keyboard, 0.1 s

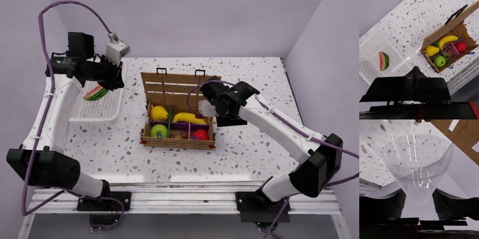R 227 632 415, 33 79 51, -11 -51 85, 71. L -212 581 485, 44 70 56, 79 0 -61, 0. Camera 850, 0 87 50, 100 0 0

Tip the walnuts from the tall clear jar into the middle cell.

R> d7 f3 w1 i2 e3 j3 x17
